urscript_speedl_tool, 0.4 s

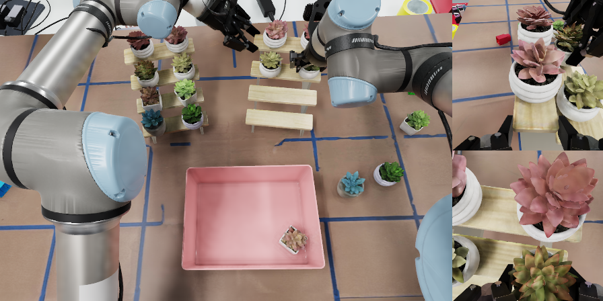R 198 638 527, 0 93 37, 100 0 0, 59. L 54 624 614, 76 64 -11, -14 0 -99, 51. Camera 802, -4 91 41, 100 4 0

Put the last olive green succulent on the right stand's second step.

speedl(in_tool([0.001, 0.001, 0.006, 0.00, 0.00, 0.02]), a=5) # right
rq_move(31) # right
speedl(in_tool([0.000, 0.000, 0.000, 0.00, 0.00, 0.00]), a=5) # left
rq_move(222) # left
